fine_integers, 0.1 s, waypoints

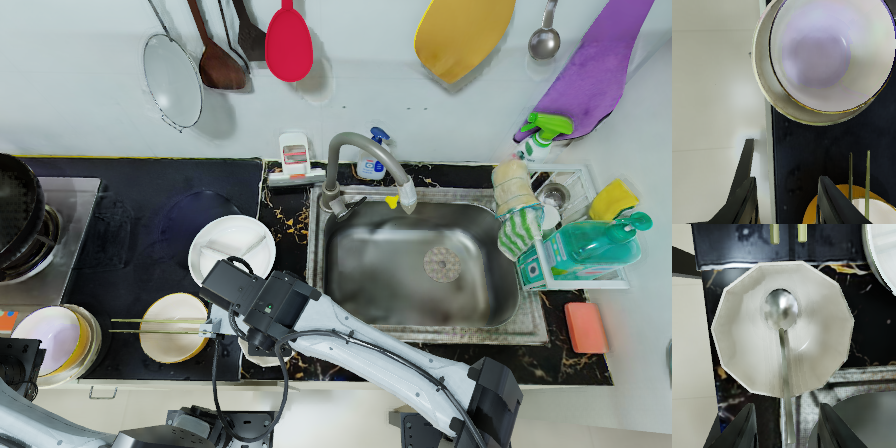R 175 121 341, 7 20 -98, 100 -2 7, 30. L 93 481 380, 10 29 -95, 99 -3 10, 31. Camera 63 14 1003, 43 -1 -90, 1 -100 1
17550,12136,34089,-21579,-21378,-2907,2973,9258,48095,37950,-21172,-20934,-4243,3074

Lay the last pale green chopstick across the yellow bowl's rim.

18000,11542,33769,-21723,-21617,-2851,3074,9305,48152,37922,-21190,-20932,-4220,3128
